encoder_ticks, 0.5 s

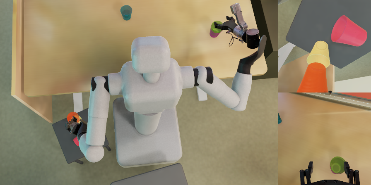R joints -27 43 57 -118 20 57 64, 367 -434 279, 75 30 -58, 37 -93 0, 71. L joints 72 12 -21 -97 113 0 -6, -30 488 -125, 39 38 -84, -83 55 -13, 3. Camera -450 96 1760, 29 -3 -96, -9 -100 0
1744,2539,2699,703,2272,2695,2774,71,2868,2181,1810,940,3334,2048,1985,3

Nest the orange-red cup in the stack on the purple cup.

1744,2539,2699,703,2272,2695,2774,71,2878,2185,1805,936,3329,2041,2002,0
